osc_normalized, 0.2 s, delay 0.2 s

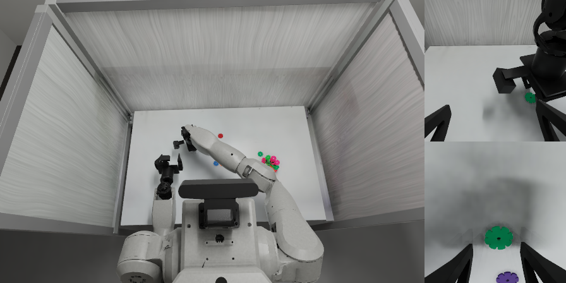R 561 138 26, 1 0 -100, 96 27 1, 50. L 452 242 163, 94 -1 -35, 0 -100 2, 89. Camera 39 8 1313, 39 1 -92, -1 -100 -2

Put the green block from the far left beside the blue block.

[0.001, 0.019, -0.038, 0.000, 0.000, 0.000, -0.14, 0.000, 0.000, 0.000, 0.000, 0.000, 0.000, -0.98]
